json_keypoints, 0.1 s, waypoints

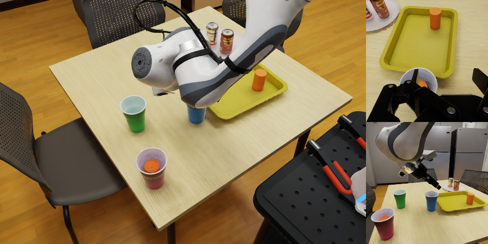R 516 175 192, 10 -73 -68, -99 -9 -5, 88. Camera 2 669 836, 53 -40 -75, -61 -79 -1
{"arm": {"points": [504.1, 262.6, 273.0, 569.7, 180.0, 194.5, 462.6, 170.5, 188.8]}}

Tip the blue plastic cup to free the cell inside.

{"arm": {"points": [458.6, 287.8, 195.5, 562.9, 233.2, 137.0, 474.9, 171.8, 135.8]}}
